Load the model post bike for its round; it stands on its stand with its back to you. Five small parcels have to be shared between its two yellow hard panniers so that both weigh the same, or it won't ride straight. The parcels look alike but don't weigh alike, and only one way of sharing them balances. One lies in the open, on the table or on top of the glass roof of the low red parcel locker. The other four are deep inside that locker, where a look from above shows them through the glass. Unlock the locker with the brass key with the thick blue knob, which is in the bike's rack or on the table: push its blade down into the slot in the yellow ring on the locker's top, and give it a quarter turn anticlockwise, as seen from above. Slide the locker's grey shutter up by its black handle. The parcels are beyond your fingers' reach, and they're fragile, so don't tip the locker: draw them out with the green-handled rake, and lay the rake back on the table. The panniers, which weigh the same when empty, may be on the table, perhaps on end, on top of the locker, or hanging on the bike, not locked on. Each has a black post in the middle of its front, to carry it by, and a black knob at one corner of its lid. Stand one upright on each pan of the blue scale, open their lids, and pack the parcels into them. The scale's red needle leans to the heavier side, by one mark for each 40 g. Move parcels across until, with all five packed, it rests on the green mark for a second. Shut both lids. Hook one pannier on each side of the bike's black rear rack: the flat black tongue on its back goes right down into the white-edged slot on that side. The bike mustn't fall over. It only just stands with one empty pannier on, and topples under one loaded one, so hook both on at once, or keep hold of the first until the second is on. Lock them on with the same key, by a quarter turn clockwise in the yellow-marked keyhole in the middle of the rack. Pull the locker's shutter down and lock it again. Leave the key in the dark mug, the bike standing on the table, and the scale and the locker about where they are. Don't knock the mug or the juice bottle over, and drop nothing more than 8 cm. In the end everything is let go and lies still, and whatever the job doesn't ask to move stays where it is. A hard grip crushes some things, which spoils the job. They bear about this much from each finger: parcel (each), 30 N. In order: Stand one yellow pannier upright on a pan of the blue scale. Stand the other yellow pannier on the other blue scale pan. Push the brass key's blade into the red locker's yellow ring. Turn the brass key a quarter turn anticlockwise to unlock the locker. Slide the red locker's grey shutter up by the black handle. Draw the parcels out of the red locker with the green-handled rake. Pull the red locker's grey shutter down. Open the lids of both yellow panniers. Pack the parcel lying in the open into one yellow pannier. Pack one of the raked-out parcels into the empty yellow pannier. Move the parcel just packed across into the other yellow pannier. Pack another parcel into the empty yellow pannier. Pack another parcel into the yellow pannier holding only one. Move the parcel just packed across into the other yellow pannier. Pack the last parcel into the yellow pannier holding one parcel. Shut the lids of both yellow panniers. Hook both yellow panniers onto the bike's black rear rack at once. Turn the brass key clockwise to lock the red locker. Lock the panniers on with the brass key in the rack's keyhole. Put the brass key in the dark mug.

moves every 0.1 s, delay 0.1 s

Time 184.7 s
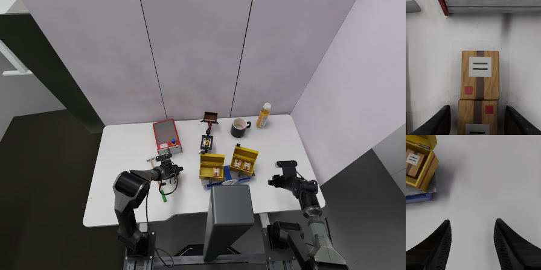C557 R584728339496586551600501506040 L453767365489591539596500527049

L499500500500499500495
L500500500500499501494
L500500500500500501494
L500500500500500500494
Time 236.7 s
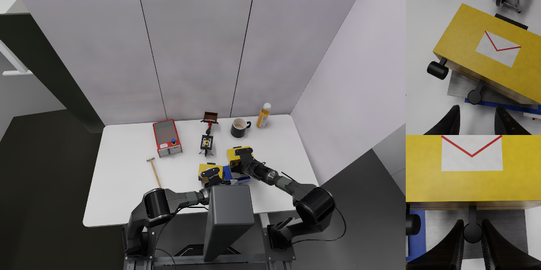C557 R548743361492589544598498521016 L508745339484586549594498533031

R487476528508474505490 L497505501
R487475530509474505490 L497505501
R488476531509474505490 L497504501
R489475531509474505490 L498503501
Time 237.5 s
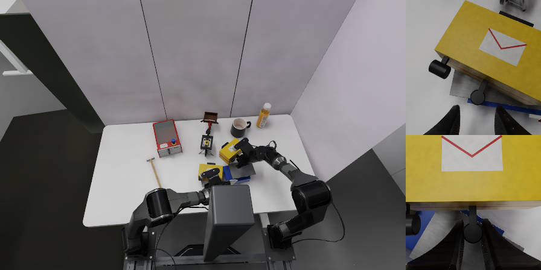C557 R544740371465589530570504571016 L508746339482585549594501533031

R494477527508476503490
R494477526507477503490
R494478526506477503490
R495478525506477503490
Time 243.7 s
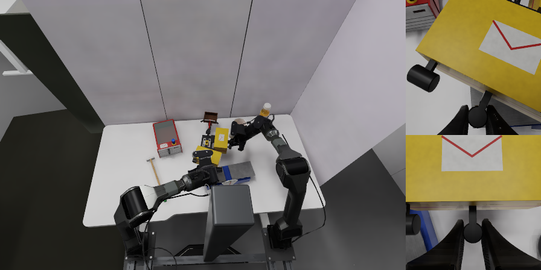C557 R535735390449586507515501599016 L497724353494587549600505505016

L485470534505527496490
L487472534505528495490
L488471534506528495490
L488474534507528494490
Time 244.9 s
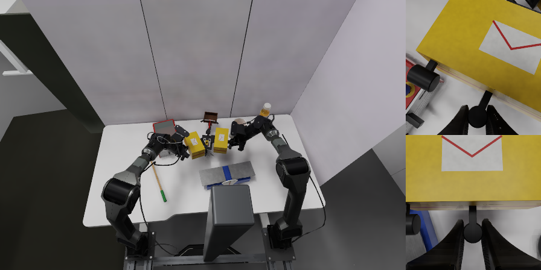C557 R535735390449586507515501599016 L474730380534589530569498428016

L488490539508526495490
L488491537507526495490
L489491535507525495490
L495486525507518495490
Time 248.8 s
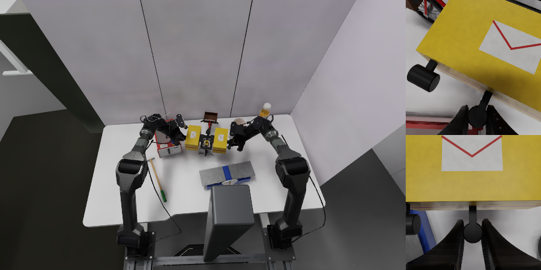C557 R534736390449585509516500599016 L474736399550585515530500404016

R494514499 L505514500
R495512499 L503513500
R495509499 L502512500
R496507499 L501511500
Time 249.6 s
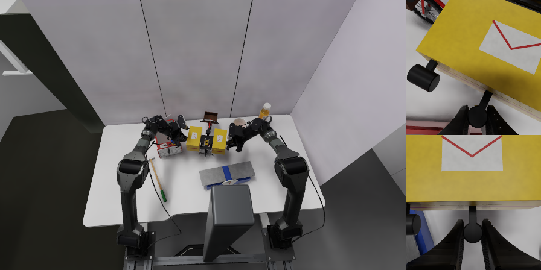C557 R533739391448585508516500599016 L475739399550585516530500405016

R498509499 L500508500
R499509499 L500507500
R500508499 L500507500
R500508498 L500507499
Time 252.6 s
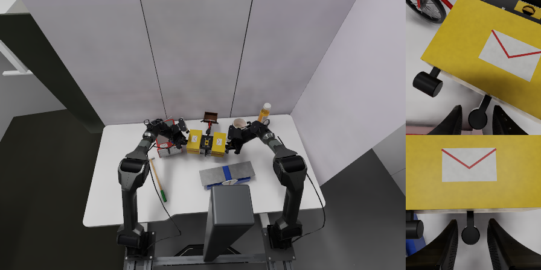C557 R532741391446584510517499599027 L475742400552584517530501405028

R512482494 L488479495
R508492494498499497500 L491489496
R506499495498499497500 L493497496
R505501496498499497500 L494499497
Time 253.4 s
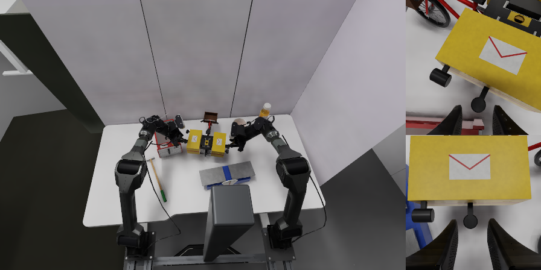C557 R535737391448585509516500599028 L472737399551584517530501404028

R501500499
R501500499
hold
hold
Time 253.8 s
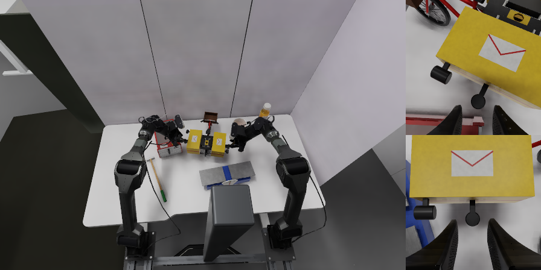C557 R535737390448585508516500599028 L472737399551584517530501404028

hold
R506497493500506501500 L499500500500494499500
R513494486500511501500 L497499500500489499500
R520494479500517501500 L495498500500482499500
R524495477501522501500 L495496503502477499500
R526496475501525501500 L494496504502475499500
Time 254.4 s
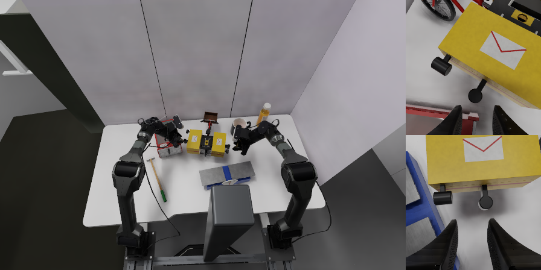C557 R541735383450586514529501596028 L470736398548585523544499410028

R527497474501526501500 L495496503502475499500
R527497474501526501500 L496496502502475499500
R527497474501525501500 L496496502502475499500
R528497474500525501500 L496495502502475499500
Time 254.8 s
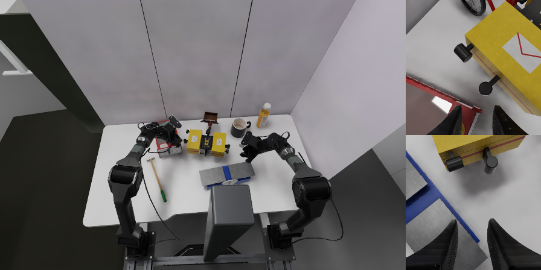C557 R550733373456585527553501584028 L468735397540584536567500426028

R529498474500525501500 L496495503502476499500
R530498473500525500500 L495496502502475499500
R530498473501525500500 L495497502502475499500
R531498472501525500500 L496498502502475499500
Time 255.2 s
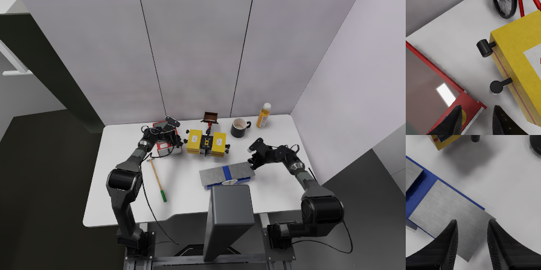C557 R559731363464585538574502567028 L465734397528585545585500448028

R531498472501525500500 L496499502503476499500
R531498472500525500500 L496499502503476499500
R531498472500525499500 L496499502503476499500
R531498472500525499500 L496499502503476499505
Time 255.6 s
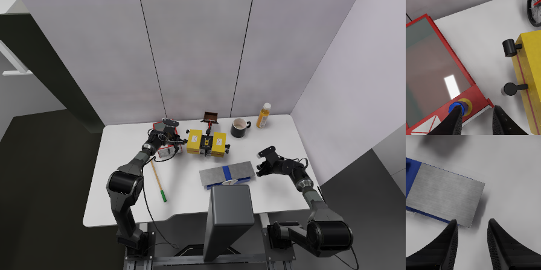C557 R569730353475585546589502545028 L463734397513585552597501474028

R529499473500523499500 L497499502503478498505
R521500481500517500500 L499500501502484499500
R517501483499514500500 L499502499501487499500
R514501485499512500500 L500503498501489500500
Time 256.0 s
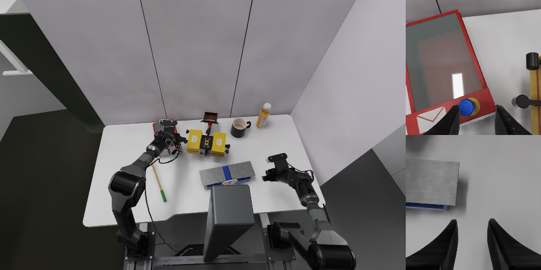C557 R577728347486585551597501524028 L461733397502583556600501496032

R514501485499511500500 L500504499501489500500
R513501487499509500500 L501505499500491500500
R509502491499507500500 L501506499500494500500
R507502492499505500500 L502507499499494500500
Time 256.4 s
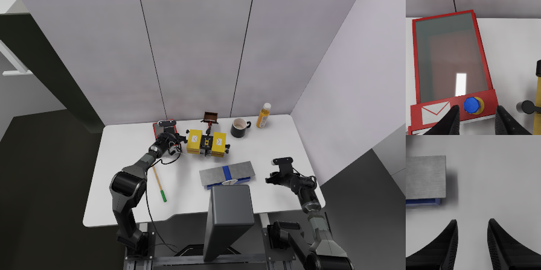C557 R581728342492585552599501514028 L459733397495582556600500509032

R507502493499505500500 L502508500499493501500
R507502493499505500500 L501509500499491501500
R507502493499505500500 L501509501500490501500
R505502494499504499500 L502506501500493500500
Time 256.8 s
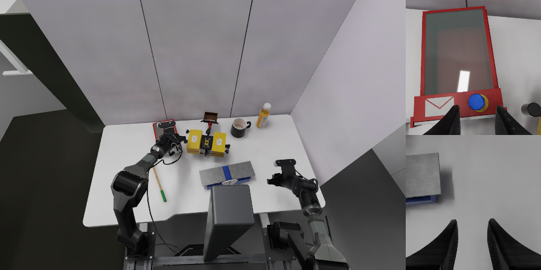C557 R583727340494585552600502508028 L458734396489583555598500519032

R503503497 L503506502500493500500
R502503498 L503506502500493500500
R501503499 L503506502500495500500
R500503500 L504505502
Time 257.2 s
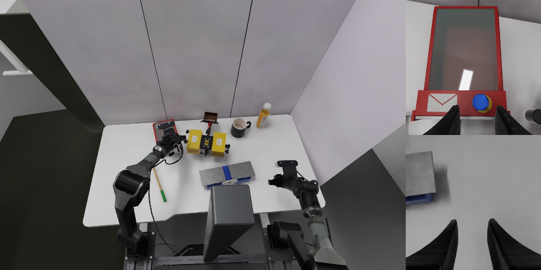C557 R584727340496585552600501506028 L458735396484583554596500528032

R500503500 L505504502
L505504502
L505504502
L505504502
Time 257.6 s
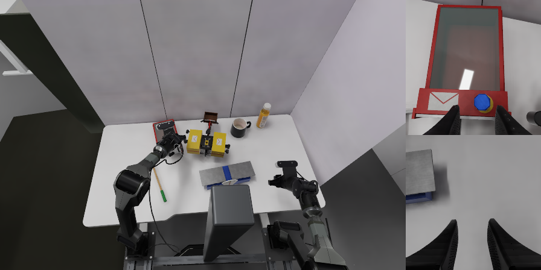C557 R584728339496586551600501506028 L458735396484583554596500529032

L504503502
L503502501
L502501501
hold
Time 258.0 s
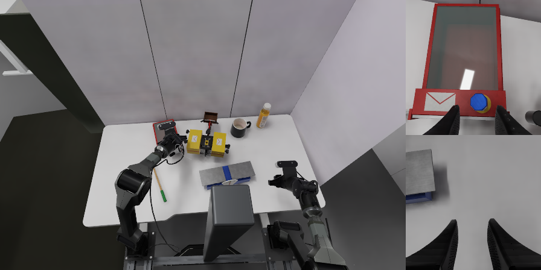C557 R584728339496586552600501506028 L458736396484583554596501528032

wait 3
L500505503
L500511506
L500515508
L499515509
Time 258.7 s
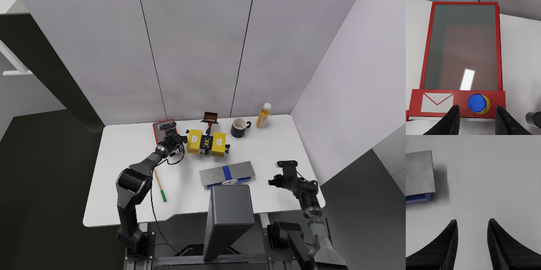C557 R584728340496585552600501506028 L459739397484583553596501527032

L497512508
L497509507
L496508506
L496508506
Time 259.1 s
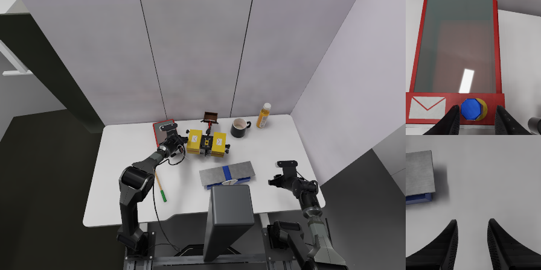C557 R584728340496585552600501506028 L460743398484583554596501527032

L496507506
L496505504
L497502503
L497500503
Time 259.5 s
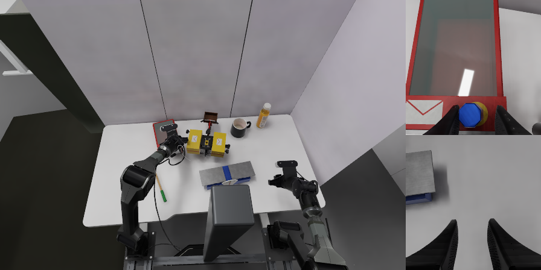C557 R584728340496585552600501506028 L459745399484583554596501527032

L497499502
L496499502
L496500502
L497500501501500500468
L498500501501500500468
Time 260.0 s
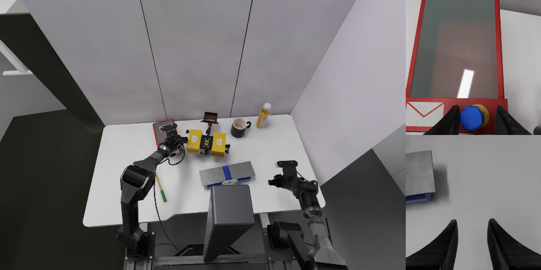C557 R584728340496585552600501506028 L459745400484583554596500527019

L499500500500500500482
L499500499500500500484
L499500499500500501484
L499501499500500501484
L501501499500502500490
L502502500500505500490
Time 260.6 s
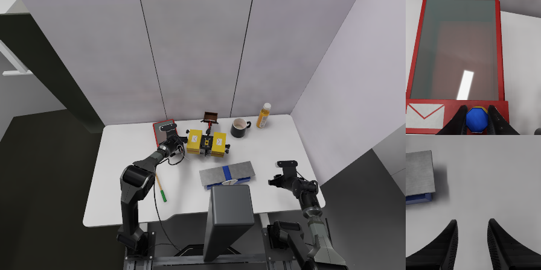C557 R584728340496585552600501506028 L459745400484582554596500527018

L502501500500510501490
L502501500500515500490
L502501500500517500490
L502501501500518500490
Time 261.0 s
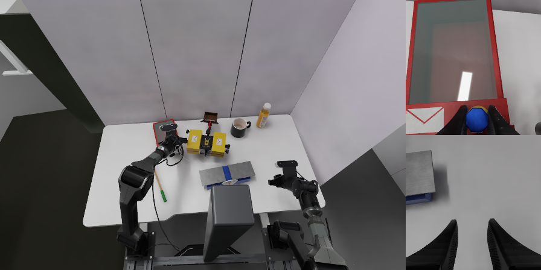C557 R584728340496585552600501506028 L459745400491582556599501515018

L502501501500518500490
L502501501501518500490
L502501500501518499490
L502501500501518499490
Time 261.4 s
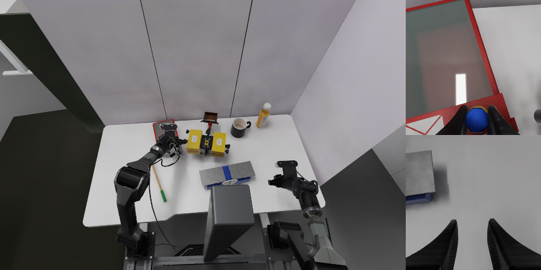C557 R584728340496585552600501506028 L459745400502582557600502495018

L502501500500518499490
L502501500500518500490
L502501500500518500490
L503501500501518500490
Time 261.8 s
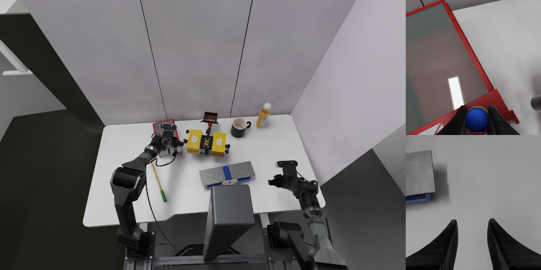C557 R584728340496585552600501506028 L459745400514583555597501475018

L503501499501517500490
L503501499500517500490
L503501499500515500490
L503501499500513499490
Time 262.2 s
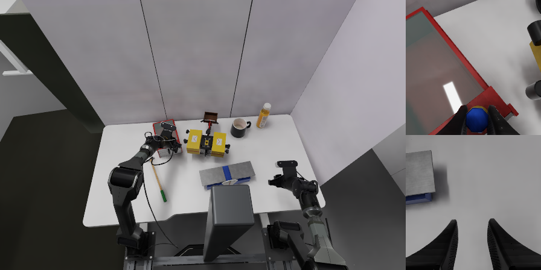C557 R584728340496585552600501506028 L459745400523582552591501458018

L503501499499509499490
L503501499499505499490
L503501499
L503501499
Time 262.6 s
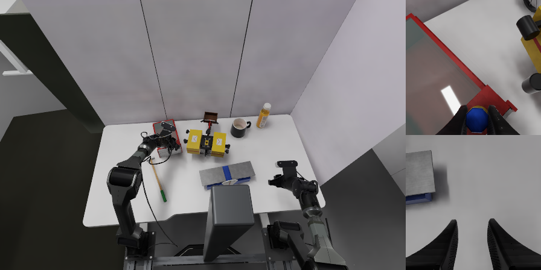C557 R584728340496585552600501506028 L460745400527582551587501451018

L503501499
L503501500
L503501500
L503501499
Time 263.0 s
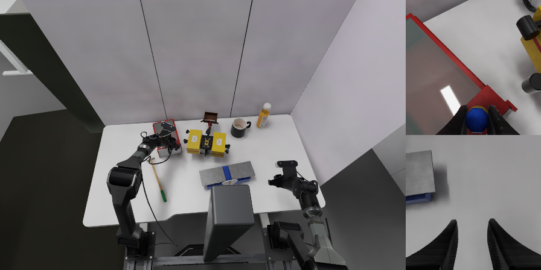C557 R584728340496585552600501506028 L460745400528582550587500451018

L502501500
hold
hold
L501501500500500500516
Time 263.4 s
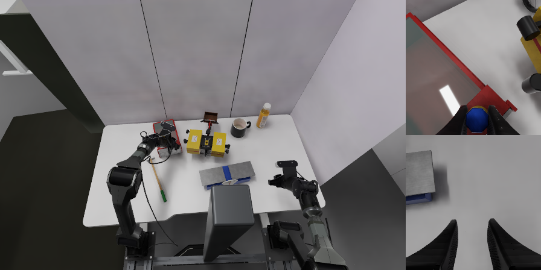C557 R584728340496585552600501506028 L460745400528582550587500451018

L501501500500500500516
L501490500499495500513
L500476500499490500500
L500477500498483500500
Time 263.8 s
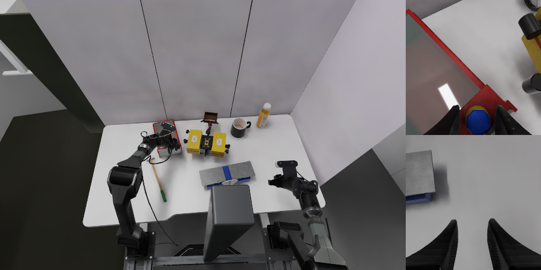C557 R584728340496585552600501506028 L460745400526583549589498455032

L499481499498479500500
L498486500498477500500
L498489500498476500500
L497490500498476500500
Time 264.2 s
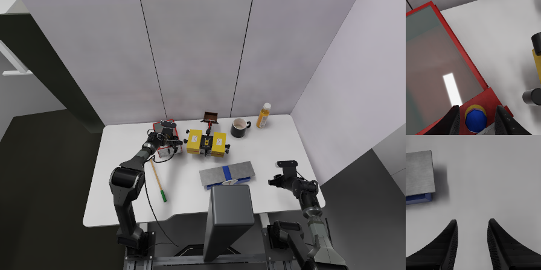C557 R584728340496585552600501506028 L460742400513586550597498477032

L497491500498475500500
L497494500497475501500
L497497500496475501500
L496500499496477501500
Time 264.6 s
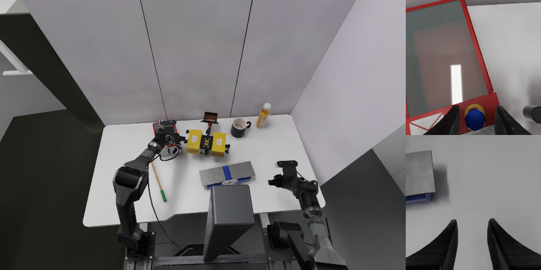C557 R584728340496585552600501506028 L460740400499587549600498505032

L496502499497478501500
L496505499498484501500
L497506500500490501500
L497506500500495501500
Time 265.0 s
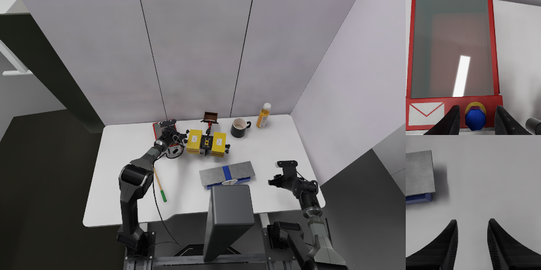C557 R584728340496585552600501506028 L459742400490589544597499524032

L498505500501497501500
L499506500501497501500
L499505500
L499503500
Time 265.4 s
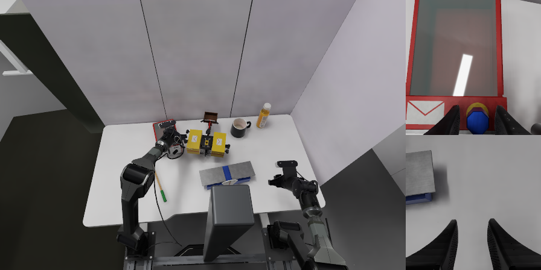C557 R584728340496585552600501506028 L459744400488589544596500528032

hold
hold
hold
L499500500501500501468
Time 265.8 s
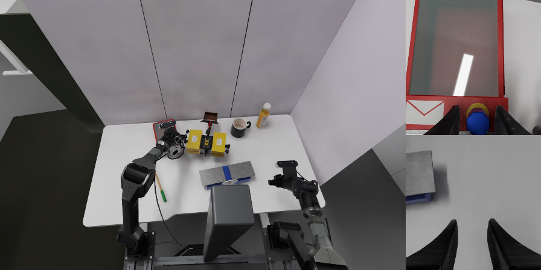C557 R584728340496585552600501506028 L459745400487589544596500528032

L500500500501500501468
L500499500501500501482
L500499500500500500484
L500499500500500500484
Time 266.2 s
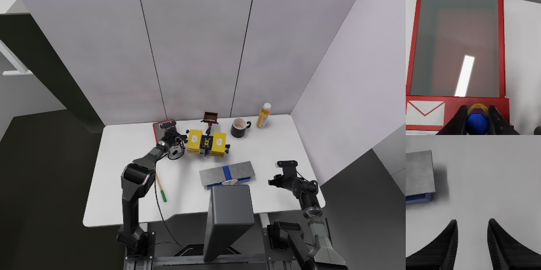C557 R584728340496585552600501506028 L459745400486589544596501528018

L500499500500500500484
L500500500500504500490
L500501500500508500490
L500501500500515500490
L501500501500520500490
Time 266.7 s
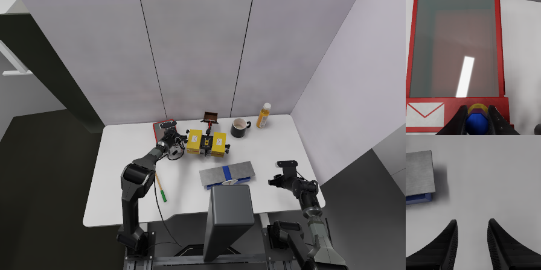C557 R584728340496585552600501506028 L459745400489588546598502520018

L502500500500522500490
L501500500500523500490
L501500500500523500490
L501501500500523500490
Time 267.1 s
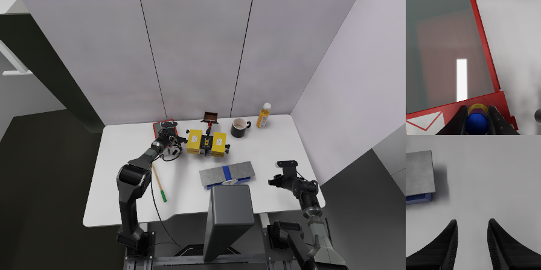C557 R584728340496585552600501506028 L459745400501589546600502496018

L501501500500523499490
L501500500500523499490
L501500499500523500490
L501501499500523500490
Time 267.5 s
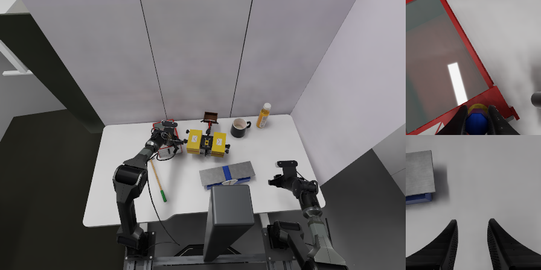C557 R584728340496585552600501506028 L459745400513589544595501470018

L501501499500520500490
L501500499500517500490
L501500499500514499490
L501500499499513499490
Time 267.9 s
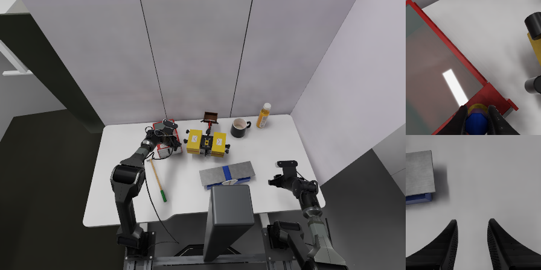C557 R584728340496585552600501506028 L459745400522588542588501452018

L501501499499513500490
L501500499498513500490
L501500499498510500490
L501501499498508499490
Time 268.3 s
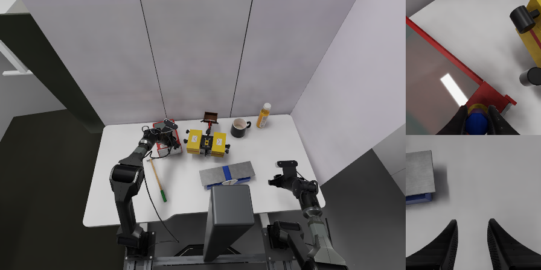C557 R584728340496585552600501506028 L460745400527588539581502441018

L500500500500500500490
L500500500500500500490
hold
hold
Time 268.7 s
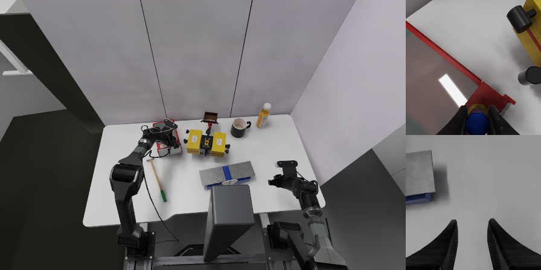C557 R584728340496585552600501506028 L460745400527588538580501441017

hold
L499500500500498500490
L499500500500495500490
L499495500500495500490
L500489500500496500490
L500481500
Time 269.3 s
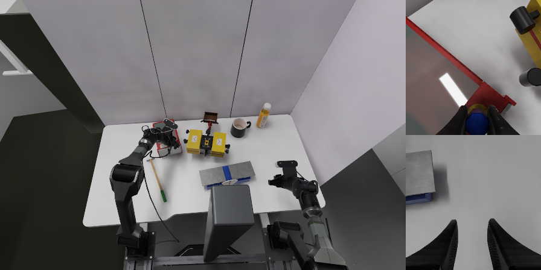C557 R584728340496585552600501506028 L460745400526589539582501443017

L499473500
L513459495500501499490
L528450490501503499490
L543445485501504499490
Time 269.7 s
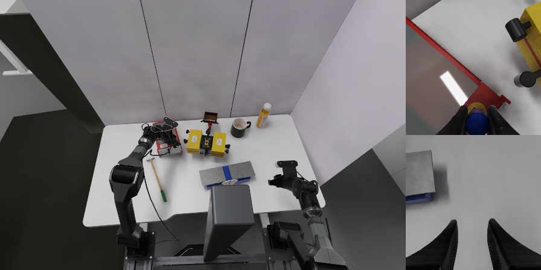C557 R584728340496585552600501506028 L462737399525589538582501443017

L551445482501505499490
L549458482500505499490
L545470483500504499490
L543479485499504499490
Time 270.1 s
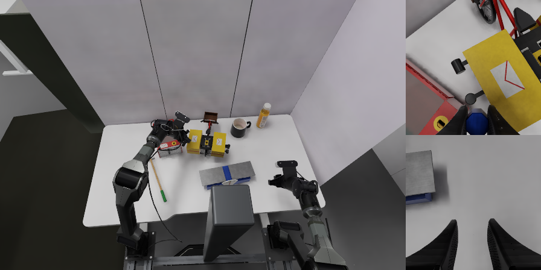C557 R584728340496585552600501506028 L479724395528589537578502437017

L529486490
L530492492499504499490
L534498493499506499490
L542499493499508499490
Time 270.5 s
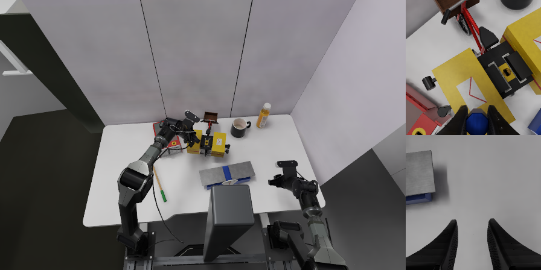C557 R584728340496585552600501506028 L489721393530588536574502433017

L532499494499506500490
L527504497499506500490
L522509500499506500490
L521511502499507499490
